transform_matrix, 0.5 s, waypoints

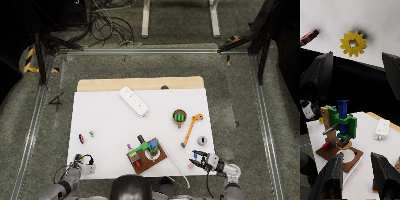R 193 -232 218, 42 88 -23, 90 -44 -1, 34. L 202 334 68, 46 20 -86, -88 20 -43, 60. Camera 65 -42 1196, 38 0 -92, -3 -100 -1
right matrix: 0.111 0.899 0.423 0.193 0.203 -0.437 0.876 -0.232 0.973 -0.011 -0.231 0.218; gripper: 0.034
left matrix: -0.083 -0.883 0.461 0.202 -0.959 0.196 0.203 0.334 -0.269 -0.426 -0.864 0.068; gripper: 0.060

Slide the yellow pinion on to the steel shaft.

right matrix: 0.123 0.884 0.452 0.197 0.219 -0.468 0.856 -0.240 0.968 -0.006 -0.251 0.218
left matrix: -0.088 -0.877 0.472 0.208 -0.959 0.203 0.199 0.331 -0.270 -0.435 -0.859 0.062
